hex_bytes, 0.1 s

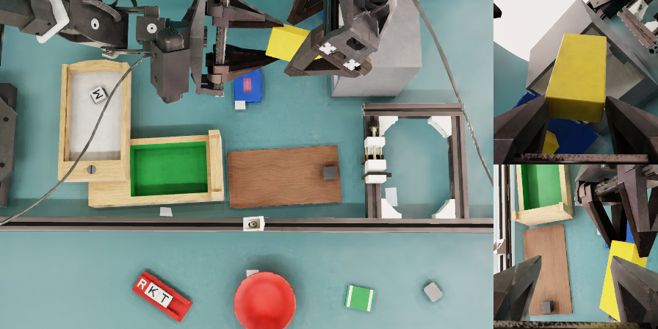R 52 567 249, -62 75 -23, 8 36 93, 55. L 27 662 283, 99 13 -2, -11 73 -68, 40. Camera 804, -1 98 18, 100 1 0

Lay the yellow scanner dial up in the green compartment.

8008008008018028092B884A7C67C680B851A4AFFF
